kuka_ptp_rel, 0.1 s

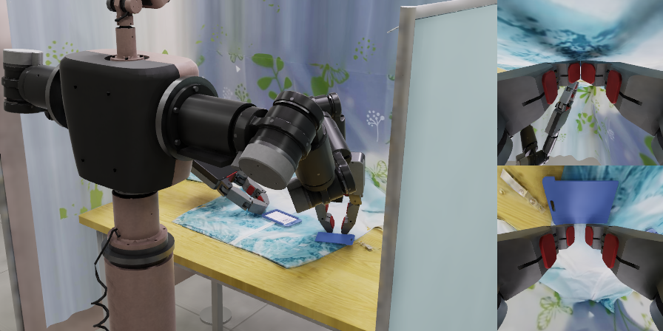R joints -51 101 -136 81 12 -96 27, 553 -201 18, 33 12 -94, -36 93 -1, 27. L joints 7 98 -116 8 -36 64 -90, 535 37 19, 15 -85 -50, 98 18 -1, 3. Camera -843 -989 752, 74 59 -33, 62 -78 0

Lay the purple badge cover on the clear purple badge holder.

R: PTP_REL {A1 -0.29, A2 -0.15, A3 -0.06, A4 0.82, A5 -0.06, A6 -0.52, A7 0.13}
R: GRIP(26.3)
L: GRIP(2.8)
